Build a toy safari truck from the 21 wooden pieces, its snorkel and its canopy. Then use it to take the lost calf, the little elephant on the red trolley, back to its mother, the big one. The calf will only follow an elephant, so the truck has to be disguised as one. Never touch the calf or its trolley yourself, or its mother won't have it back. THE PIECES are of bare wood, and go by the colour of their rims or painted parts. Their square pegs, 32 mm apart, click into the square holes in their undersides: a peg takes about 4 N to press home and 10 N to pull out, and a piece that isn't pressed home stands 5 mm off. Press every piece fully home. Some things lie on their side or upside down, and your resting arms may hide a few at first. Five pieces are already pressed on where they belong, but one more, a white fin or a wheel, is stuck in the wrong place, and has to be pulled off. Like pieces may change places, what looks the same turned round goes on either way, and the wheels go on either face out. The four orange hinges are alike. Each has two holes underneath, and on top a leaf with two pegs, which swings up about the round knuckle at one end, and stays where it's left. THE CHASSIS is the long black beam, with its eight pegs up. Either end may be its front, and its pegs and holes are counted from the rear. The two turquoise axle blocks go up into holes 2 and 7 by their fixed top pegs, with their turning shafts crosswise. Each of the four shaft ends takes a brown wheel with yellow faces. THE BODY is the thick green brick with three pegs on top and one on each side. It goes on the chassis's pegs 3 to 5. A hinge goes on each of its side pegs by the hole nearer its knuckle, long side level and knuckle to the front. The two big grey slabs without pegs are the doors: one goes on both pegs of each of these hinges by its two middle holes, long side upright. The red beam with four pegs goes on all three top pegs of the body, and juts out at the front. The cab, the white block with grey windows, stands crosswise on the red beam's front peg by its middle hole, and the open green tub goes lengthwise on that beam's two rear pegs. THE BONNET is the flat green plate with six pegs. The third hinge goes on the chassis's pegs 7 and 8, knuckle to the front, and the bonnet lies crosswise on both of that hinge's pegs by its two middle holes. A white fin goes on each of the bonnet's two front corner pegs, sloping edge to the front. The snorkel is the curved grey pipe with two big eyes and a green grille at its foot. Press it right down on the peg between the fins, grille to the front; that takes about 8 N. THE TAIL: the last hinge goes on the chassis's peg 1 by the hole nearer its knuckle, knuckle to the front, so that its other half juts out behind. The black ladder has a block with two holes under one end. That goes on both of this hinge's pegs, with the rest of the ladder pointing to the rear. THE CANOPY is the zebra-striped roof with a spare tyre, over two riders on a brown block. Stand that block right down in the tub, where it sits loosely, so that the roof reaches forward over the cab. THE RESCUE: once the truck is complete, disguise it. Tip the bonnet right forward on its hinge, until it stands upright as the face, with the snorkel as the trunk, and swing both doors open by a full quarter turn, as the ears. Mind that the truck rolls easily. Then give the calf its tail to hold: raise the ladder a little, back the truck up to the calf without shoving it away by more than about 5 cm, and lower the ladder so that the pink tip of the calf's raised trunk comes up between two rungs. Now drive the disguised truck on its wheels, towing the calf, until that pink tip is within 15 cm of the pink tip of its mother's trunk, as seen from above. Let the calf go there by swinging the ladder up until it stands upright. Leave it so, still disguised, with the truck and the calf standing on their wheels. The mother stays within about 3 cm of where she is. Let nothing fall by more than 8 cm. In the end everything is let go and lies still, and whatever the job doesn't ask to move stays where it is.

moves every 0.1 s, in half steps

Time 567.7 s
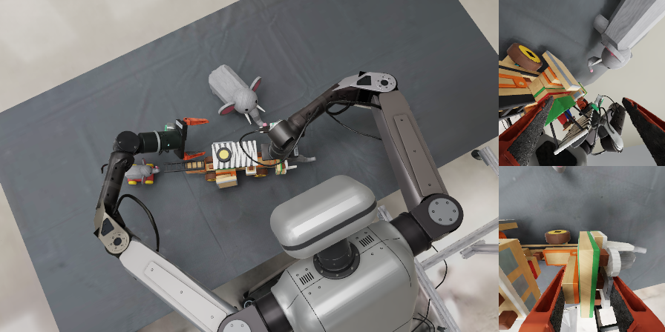C578 R523794319501600501600499508047 L468780332583551524515439578097

L506504501
L506504501
L506504501
L506504501
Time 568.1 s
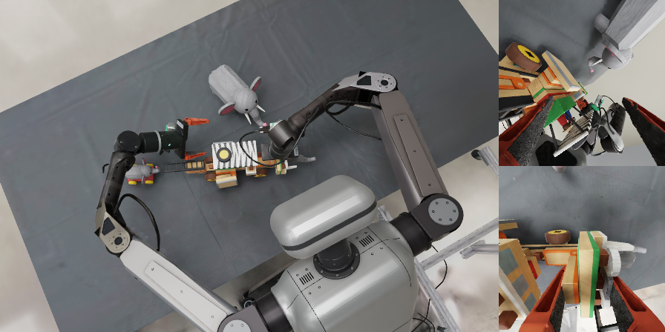C578 R523794319501600501600499508047 L468781332583551524515439578097

L506502501
L505502503
L505504503
L508504502
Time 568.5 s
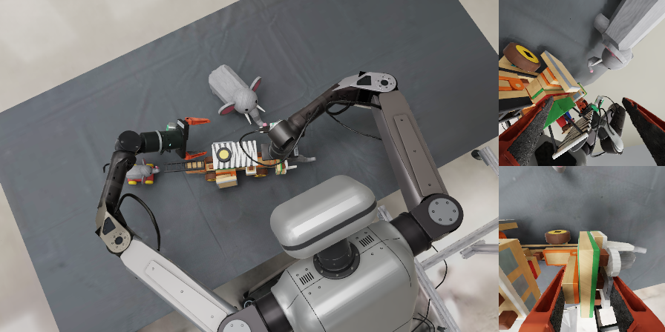C578 R523794319501600501600499508047 L469781332583551524514439578097

L508504502
L508504502
L506504501
L506502501
